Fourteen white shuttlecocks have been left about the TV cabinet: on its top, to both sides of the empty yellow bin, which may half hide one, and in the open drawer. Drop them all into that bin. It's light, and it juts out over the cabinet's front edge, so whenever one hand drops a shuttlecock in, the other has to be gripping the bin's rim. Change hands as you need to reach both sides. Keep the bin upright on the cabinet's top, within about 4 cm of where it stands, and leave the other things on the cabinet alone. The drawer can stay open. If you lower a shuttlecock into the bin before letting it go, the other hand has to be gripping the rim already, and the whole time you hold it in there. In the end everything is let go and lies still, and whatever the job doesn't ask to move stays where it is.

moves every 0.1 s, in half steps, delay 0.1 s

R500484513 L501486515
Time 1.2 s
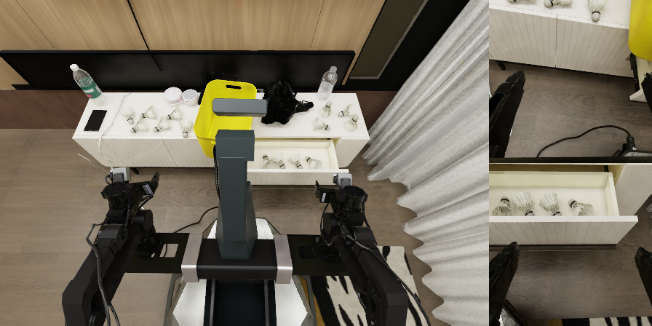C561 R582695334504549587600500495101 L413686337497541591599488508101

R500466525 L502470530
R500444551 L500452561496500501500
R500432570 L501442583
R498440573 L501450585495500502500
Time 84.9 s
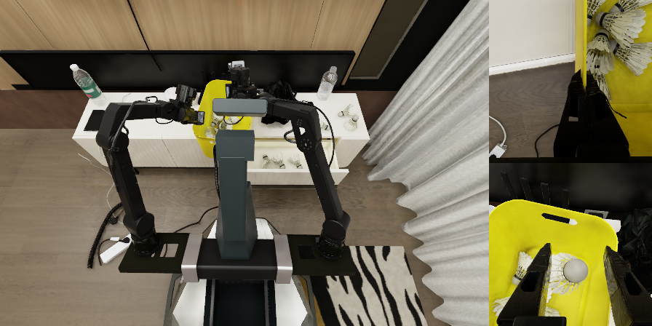C561 R499663426495544590600498506049 L453694406514582555599494484003

R585500512496502494500
R589502511496502494500
R586508508494500494500
R587512506492500493500
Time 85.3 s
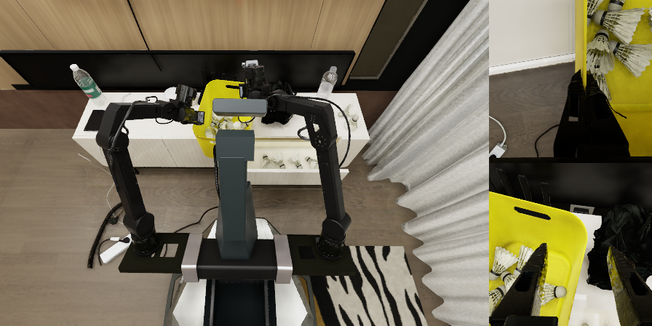C561 R512665428496547588600495507053 L453694406514582555599494484003

R587514504492502493500
R588516502494502494500
R584520501492502493500
R584522501492502493500
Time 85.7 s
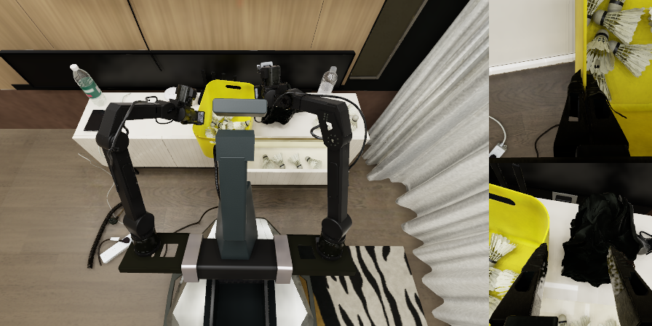C561 R526670428498552585599491508053 L453694406514582555599494484003

R584522501491502495500
R583524499489502494500
R583526499489504494500
R583528499489504494500
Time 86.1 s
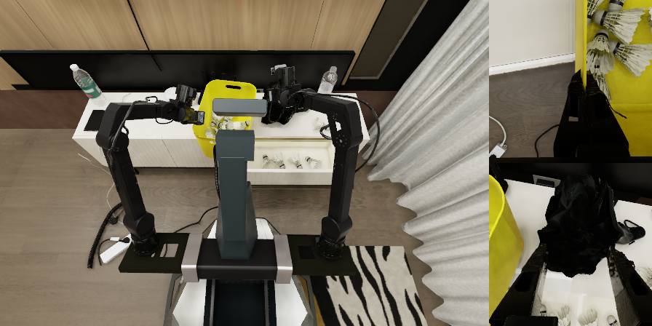C561 R540675429499558581599489509053 L453694406514582555599494484003

R581530498489504494500
R581530498491504497500
R581530498490504499500
R583532499491506497500
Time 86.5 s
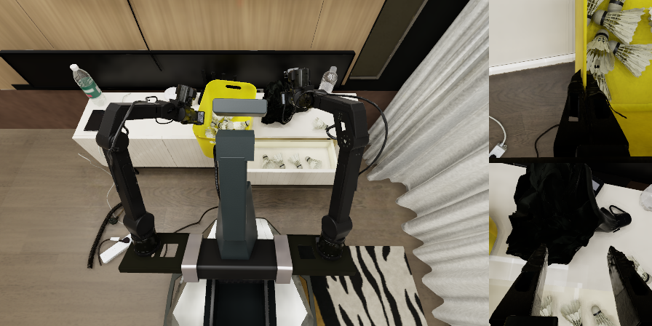C561 R554681428501564577599488509053 L453694406514582555599494484003

R582530500491508497500
R580532502492506499500
R580532502491506501500
R582534502491508501500
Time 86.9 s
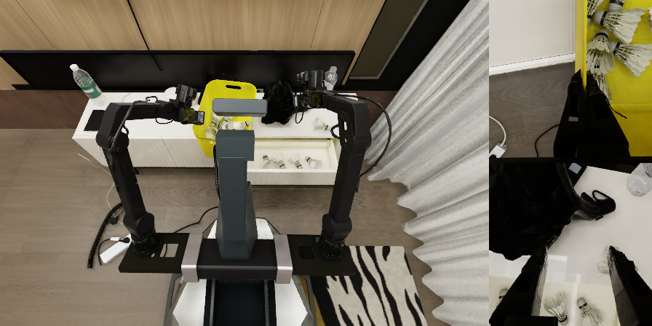C561 R567686428502568573599489507053 L453694406514582555599494484003

R583534505494508500500
R581536504494508500500
R581534504493508502500
R582532507495508502500
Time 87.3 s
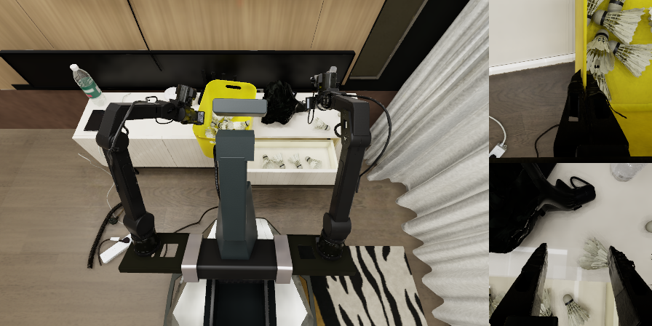C561 R581692429504571570600492503053 L453694406514582555599494484003

R583532509497508501500
R582532507497508501500
R582530507497506503500
R582528507499506502500
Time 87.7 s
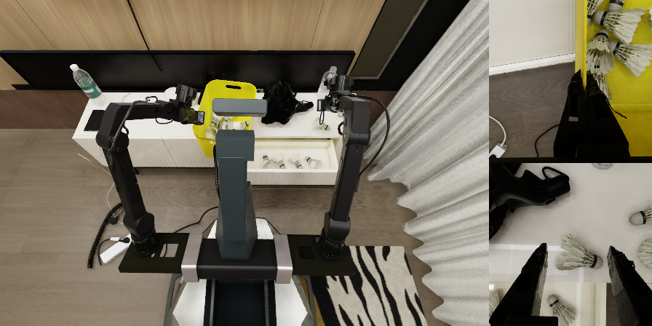C561 R594698430504573568600495500053 L453694406514582555599494484003

R585528506499508502500
R583528503499508502500
R583526503499506502500
R580526502502506501500
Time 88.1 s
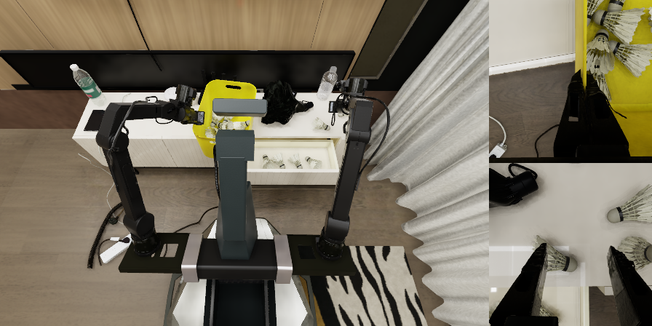C561 R610703432505573568600498496053 L453694406514582555599494484003

R574524500
R571524497501504503500
R570522499
R551516498
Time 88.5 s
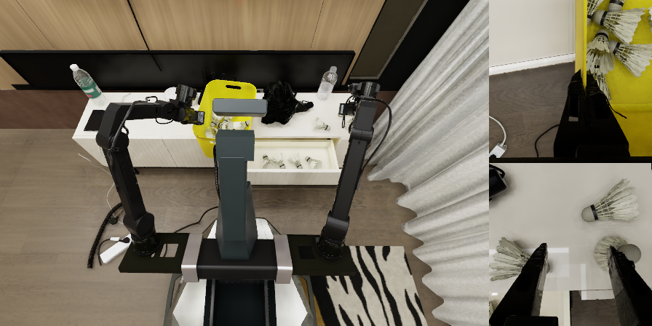C561 R621706432505572569600499494053 L453694406514582555599494484003

R544518496500504500500
R539516498
R543514498503502499500
R537514498
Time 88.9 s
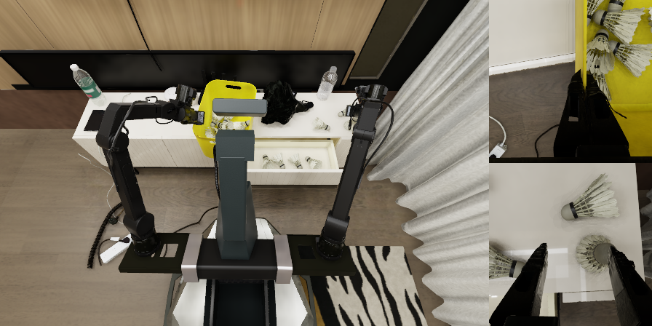C561 R629709431506572569600500492053 L453694406514582555599494484003

R528512497502502501500
R524510498
R522506499
R520506498
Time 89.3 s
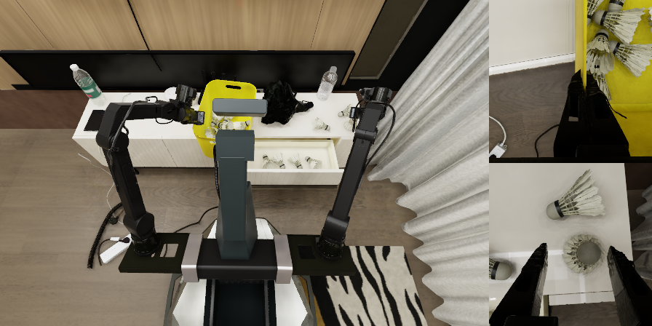C561 R634711431507571570600500491053 L453694406514582555599494484003

R518506498
R518506498
R515504499
R508502501
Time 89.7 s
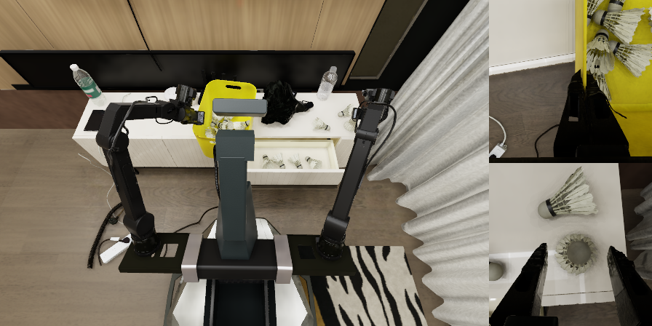C561 R636712431507571570600500491053 L453694406514582555599494484003

hold
hold
hold
R502516501
R501530503
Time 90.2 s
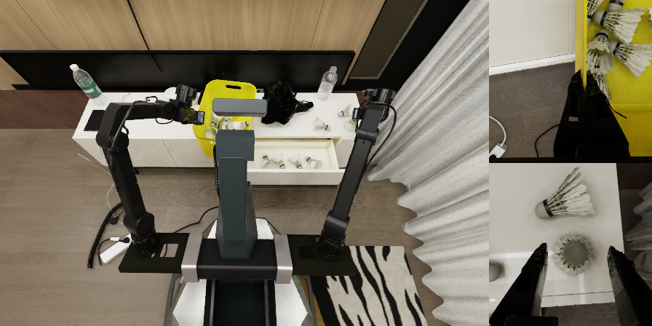C561 R637712431507571570600499491053 L453694406514582555599494484003

R500538500
R498538499
R498530499
R497522501
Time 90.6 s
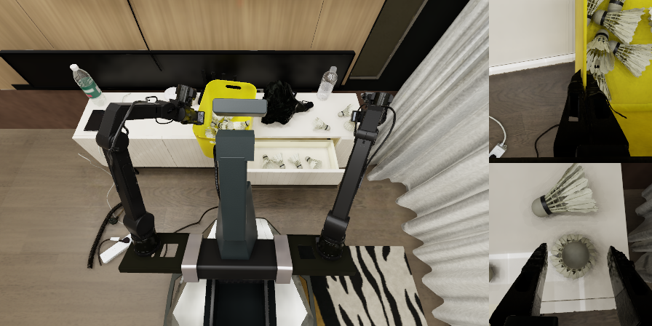C561 R637717431506571570600500492053 L453694406514582555599494484003

R498520499
R497518501
R500520500
R500518500
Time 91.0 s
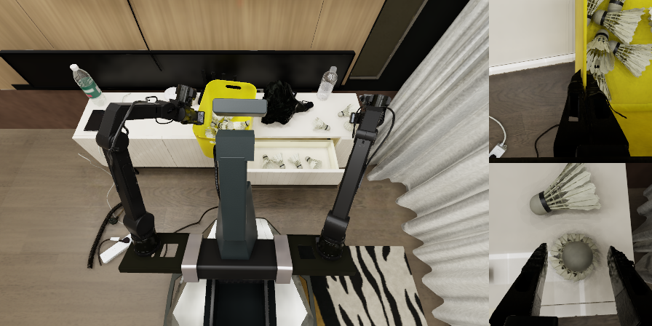C561 R637720432506571570600500492053 L453694406514582555599494484003

R500512500
R500506500
hold
hold
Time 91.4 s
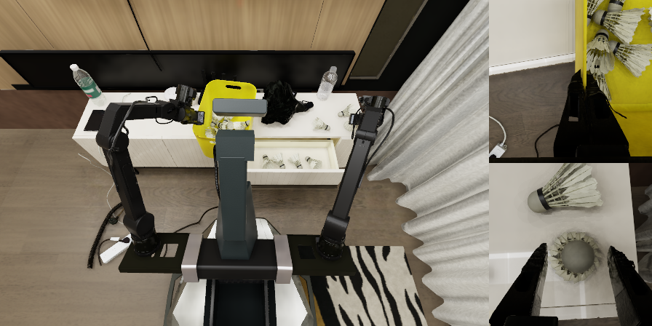C561 R637722432506571570600500492053 L453694406514582555599494484003

hold
R498502499502500501460
R498500499502500501460
R499500497500500500461
R500498500500500500478
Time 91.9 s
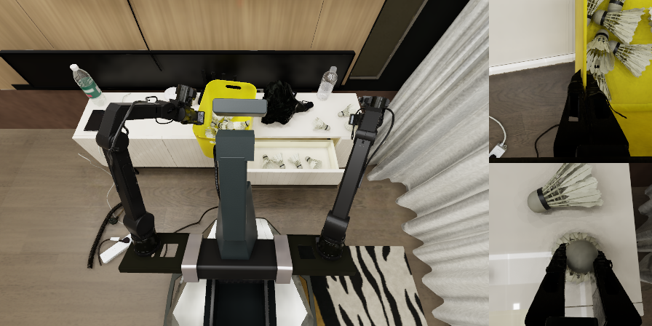C561 R637722432506571570600500491021 L453694406514582555599494484003

R500500500500500500480
R500500500500500500480
R500500500500500500480
R485476507503498499490
R470452513
R442422522505494498490
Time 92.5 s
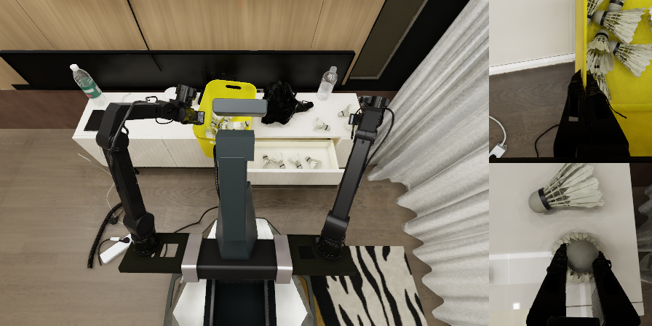C561 R636721432506571570600500491020 L453694406514582555599494484003

R420402530508490496490
R405392531510486495490
R400394527510486495490
R397398518510486497490
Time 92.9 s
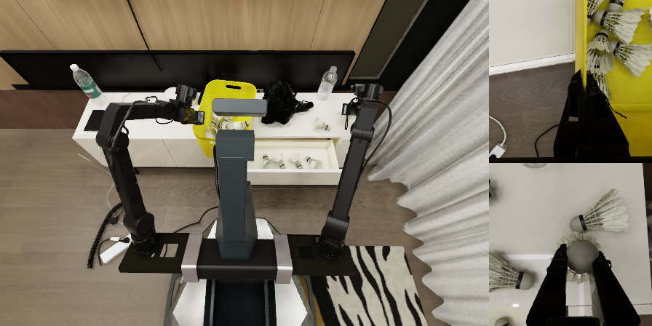C561 R622706436504569572600498497020 L453694406514582555599494484003

R393402510511486498490
R391404503511484498490
R389406496511484499490
R389412490511484499490
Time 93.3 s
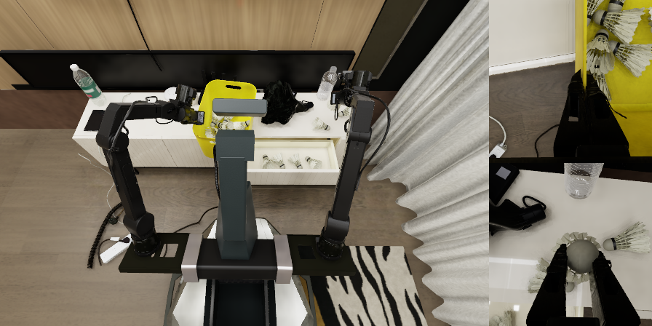C561 R604690438499565576600496505020 L453694406514582555599494484003

R389414485511484499490
R400430483510484501490
R413442481509486503490
R426454481508488503490
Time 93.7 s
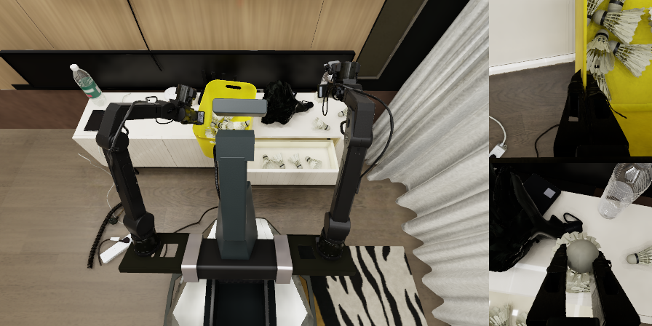C561 R585676435492560580599495514020 L453694406514582555599494484003

R427460484508488503490
R425464483508488503490
R423468484509488503490
R421470484509488503490
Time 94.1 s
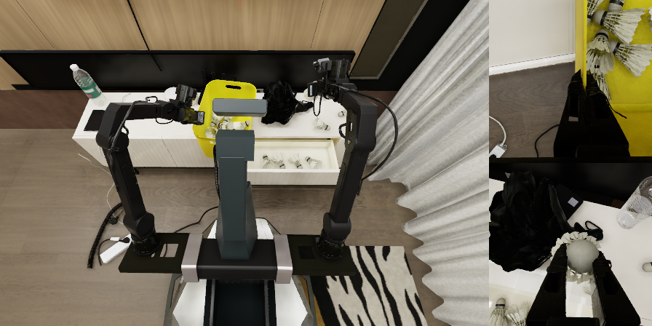C561 R572670433486557581598496520021 L453694406514582555599494484003

R419480485509486505490
R416484486507486504490
R417492491507488504490
R413496496506488506490
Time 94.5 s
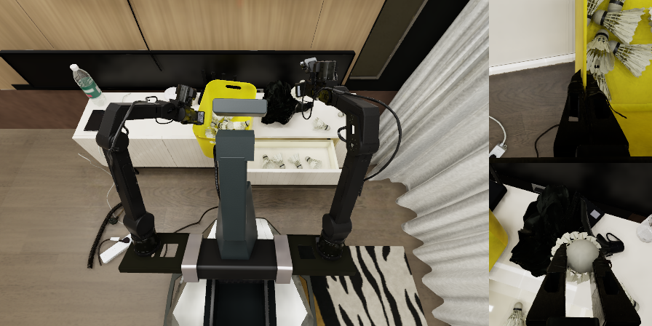C561 R556667430479551583596496527021 L453694406514582555599494484003

R417502497504488506490
R415506501503488503490
R415510503503488503490
R414510505502490505490
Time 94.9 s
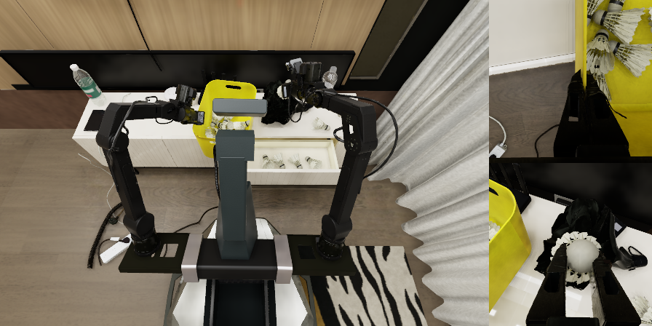C561 R543666430473548583595497532021 L453694406514582555599494484003

R415504507502492505490
R415502509503492503490
R415500509503492503490
R418500506501492503490
